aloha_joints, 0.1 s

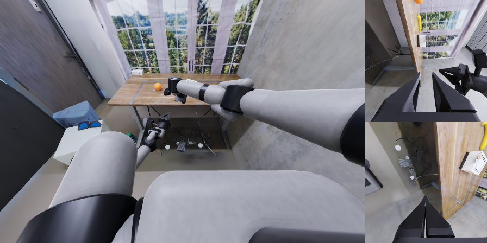R joints -62 -16 -58 -46 -20 61 -47, 659 55 159, 45 -11 -89, 87 -20 46, 0. L joints 8 39 -20 -111 116 -7 -10, 581 146 93, 95 -30 0, 0 0 100, 26. Torso joints 708. Base. Camera 63 63 570, 69 -1 -72, -1 -100 1
[0.139, 0.674, -0.352, -1.940, 2.017, -0.117, -0.174, 0.29, -1.076, -0.273, -1.007, -0.796, -0.344, 1.064, -0.818, 0.00, 0.708, 0.000, 0.000, 0.000]

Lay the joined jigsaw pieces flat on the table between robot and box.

[0.139, 0.675, -0.352, -1.940, 2.017, -0.117, -0.174, 0.29, -1.076, -0.273, -1.007, -0.797, -0.344, 1.064, -0.818, 0.00, 0.708, 0.009, 0.004, -0.008]
